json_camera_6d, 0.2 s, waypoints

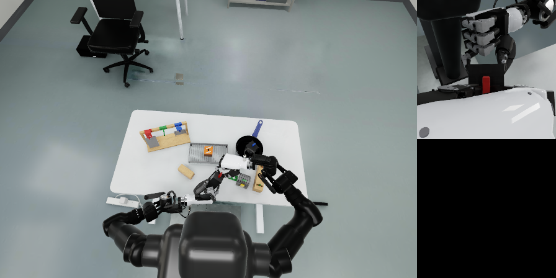R 61 179 984, -54 77 35, -82 -57 -1, 9, tips -54 122 195, -56 170 188, -63 128 153, -84 130 144, -104 131 134. L 30 224 1004, 50 -73 46, 82 58 2, 48, tips 39 117 193, 42 189 193, 56 130 159, 76 134 150, 96 137 141. Camera 1147, 2 -43 -90
{"right": {"position": [0.061, 0.179, 0.984], "rotation": [-0.189, 0.297, -0.936, -0.822, -0.569, -0.015], "gripper": 0.009, "thumb": [-0.054, 0.122, 0.195], "index": [-0.056, 0.170, 0.188], "middle": [-0.063, 0.128, 0.153], "ring": [-0.084, 0.130, 0.144], "little": [-0.104, 0.131, 0.134]}, "left": {"position": [0.030, 0.224, 1.004], "rotation": [0.279, -0.366, -0.888, 0.818, 0.575, 0.019], "gripper": 0.048, "thumb": [0.039, 0.117, 0.193], "index": [0.042, 0.189, 0.193], "middle": [0.056, 0.130, 0.159], "ring": [0.076, 0.134, 0.150], "little": [0.096, 0.137, 0.141]}}

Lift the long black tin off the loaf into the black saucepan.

{"right": {"position": [0.061, 0.179, 0.984], "rotation": [-0.188, 0.296, -0.936, -0.822, -0.569, -0.015], "gripper": 0.000, "thumb": [-0.054, 0.122, 0.195], "index": [-0.056, 0.170, 0.188], "middle": [-0.063, 0.128, 0.153], "ring": [-0.084, 0.130, 0.144], "little": [-0.104, 0.131, 0.134]}, "left": {"position": [0.030, 0.224, 1.003], "rotation": [0.280, -0.367, -0.887, 0.817, 0.577, 0.019], "gripper": 0.065, "thumb": [0.039, 0.117, 0.193], "index": [0.042, 0.189, 0.193], "middle": [0.056, 0.130, 0.159], "ring": [0.076, 0.134, 0.150], "little": [0.096, 0.137, 0.141]}}
